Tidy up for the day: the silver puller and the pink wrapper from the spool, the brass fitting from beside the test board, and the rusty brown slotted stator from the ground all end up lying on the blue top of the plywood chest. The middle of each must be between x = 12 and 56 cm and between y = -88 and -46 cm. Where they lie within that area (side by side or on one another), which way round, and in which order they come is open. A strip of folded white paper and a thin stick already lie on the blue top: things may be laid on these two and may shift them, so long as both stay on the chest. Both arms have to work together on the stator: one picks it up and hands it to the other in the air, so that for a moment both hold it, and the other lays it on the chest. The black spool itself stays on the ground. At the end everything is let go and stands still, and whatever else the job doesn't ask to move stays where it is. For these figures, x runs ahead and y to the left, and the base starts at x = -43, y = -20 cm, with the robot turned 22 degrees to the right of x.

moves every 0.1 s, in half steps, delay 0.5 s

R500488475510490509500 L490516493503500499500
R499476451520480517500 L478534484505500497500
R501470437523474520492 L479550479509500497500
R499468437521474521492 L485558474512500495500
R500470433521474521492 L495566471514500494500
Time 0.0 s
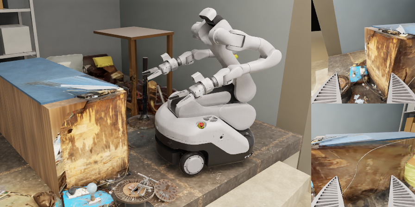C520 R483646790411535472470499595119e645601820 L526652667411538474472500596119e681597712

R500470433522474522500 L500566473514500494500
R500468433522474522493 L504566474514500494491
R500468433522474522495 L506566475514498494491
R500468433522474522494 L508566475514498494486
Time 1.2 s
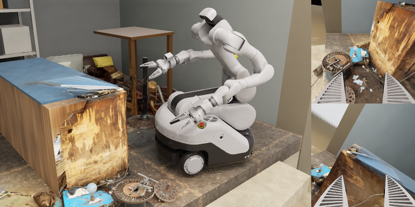C520 R483630756421520442442443559095e630612842 L527687652418554482467481593092e671616706

R495462442524476524500e405546516 L514564475513492494500
R496462440524476524493e394546510 L514564475515492492500
R497460438522476524495 L512564476515490492500
R496460440522474524493 L512564476515490492500
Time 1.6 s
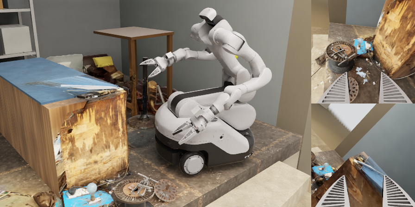C520 R484624744429519432443427538086e617621848 L531701647422560482461476589072e668621703

R496462440524476524500 L512564475515490492500
R497466438524476522494 L511564472518490491500
R493460441524476524500 L508564473519490492500
R492470466514486517500 L501538484510494495500
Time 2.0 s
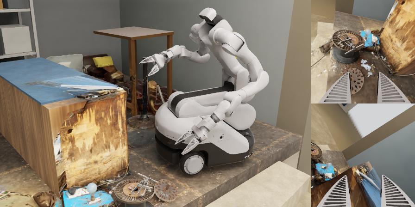C520 R484619732439521423451414515078e597629852 L535714642426566484454470584066e663625700

R491474470510488514495 L497532489509496497500
R496484465513484512495e420496481 L500540487512496495500
R494476465514484515500 L499540485513496494500
R498482479508492509500 L494520492508496496500
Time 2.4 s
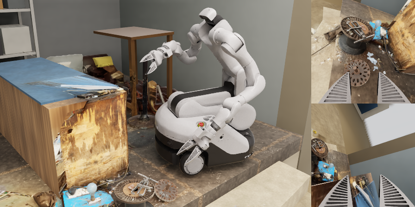C520 R485613718451527417465407490069e570632853 L539730636433573487445463575066e657630696

R497482482506494508500 L490516493504498499500
R500490481508492507500 L491520495504498499500
R497488482508492509500 L489518496504498499500
R499488485506494506500 L488514498
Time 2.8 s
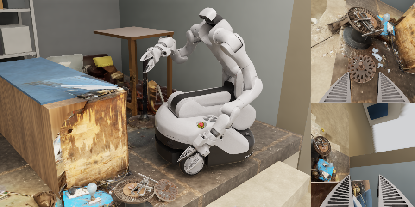C520 R484610712456530415473406480064e555632851 L540736634435576490442460571066e653633692

R500492487505494504500 L490512497504500499500
R499492489503496503500 L493510496
R501496490503496503500e485502487 L492506498
R501496490503496503500 L492508498
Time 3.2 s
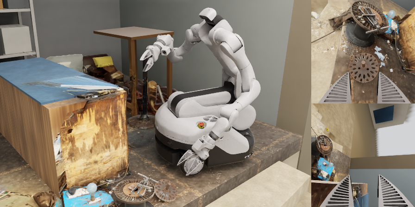C520 R484607708459532415481406473064e544630848 L539741632437577491440459568066e649635689

R499494491503496505500 L490508497503500499500
R498494493503496505500 L492506498
R499498496 L496502499
hold
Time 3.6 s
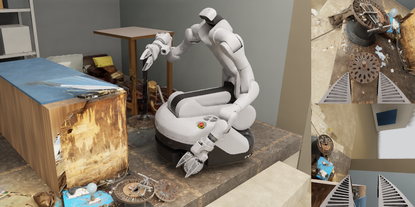C520 R484606706461534414483406470064e539629846 L539743632438578493439458567066e647636687

hold
hold
L490514499
L480526498
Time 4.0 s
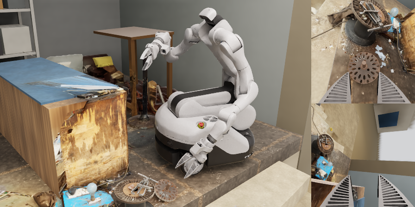C520 R484605705462534414486406469064e537628845 L537744632438578494439457567066e645637686

L464538493
L454548492499498502500
L446552491
L446550491
L447546489
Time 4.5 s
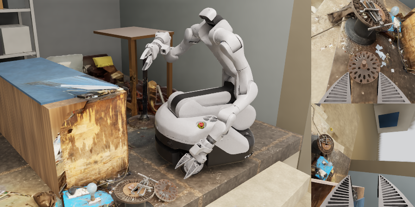C520 R484605705462534414487406468064e537628845 L536747632438578494439457567066e644638685

L449544490
L459534491
L466524493
L478512495
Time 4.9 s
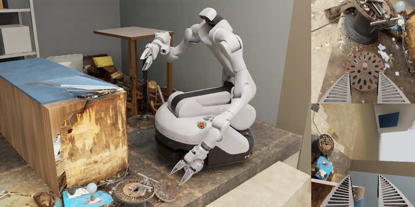C520 R484605705463535414487406468064e537628845 L528759631438578494439457566066e633641681

L486504498
L492502498499500502460
L494500498499500502460
L496498499499502502460
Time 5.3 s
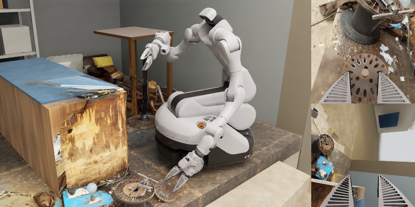C520 R484605705463535414487406468064e537628845 L521766631438578494438457566066e625643677

L498498499500502500478
L499498497498500499483
L499498497498500499483
L498498499500500500483
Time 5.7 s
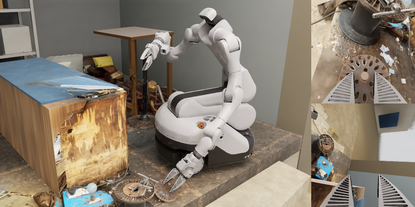C520 R484605705463535414487406468064e537628845 L519768630438578494439456566034e622643676

L503482499
L506464500
L508434501
L509414505
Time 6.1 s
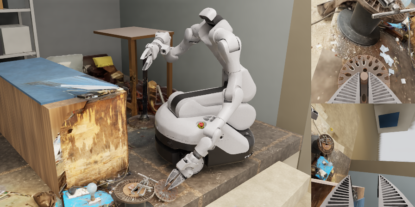C520 R484605705463535414487406468064e537628845 L519767630438578494439457566017e622643676

L511412506
L513420506
L505452506
L496480505
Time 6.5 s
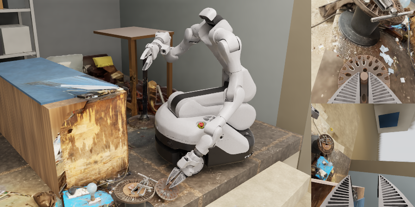C520 R484605705463535414487406468064e537628845 L521761630439579493438458566017e626642678

L494494505
L492492504
L491492501
L491492501
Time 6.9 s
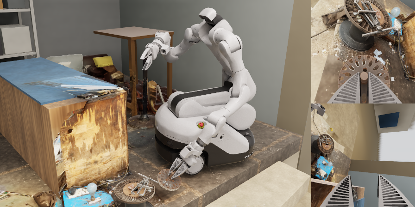C520 R484605705463535414487406468064e537628845 L523748630439579493438458566017e633641682

L494494500
L494496500
L496496501
hold
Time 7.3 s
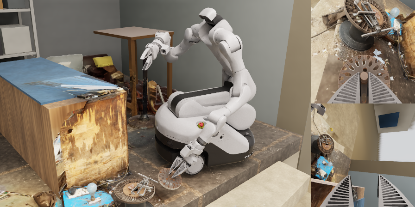C520 R484605705463535414487406468064e537628845 L524747630439579494438457566017e634641682

hold
hold
hold
L488468505502508501490
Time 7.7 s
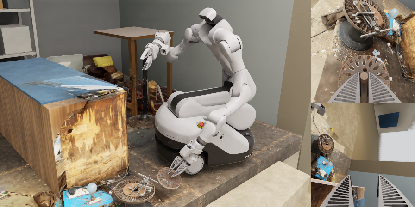C520 R484605705463535414487406468064e537628845 L523747630438578494439457566017e634641682

L474436509504516499490
L446410512506528500490
L429404517508536501490
L424398520506540500490
L427398517504540499490
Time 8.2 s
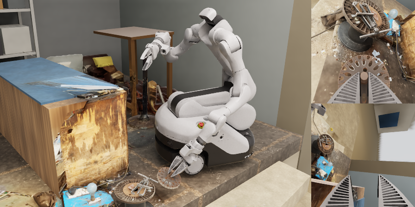C520 R484605705463535414487406468064e537628845 L523746631438578494439457566017e634641681

L432398516502538501490
L434394517499538502490e440426397
L438394518497536501490e441418403
L444394510494534500490
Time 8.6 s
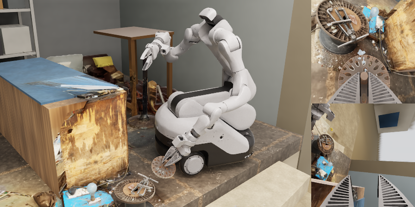C520 R484605705463535414487406468064e537628845 L513730636439578512453452575017e629637668

L445390508491532501490
L444384518494532505490
L448384511492530506490
L449380509490528505490
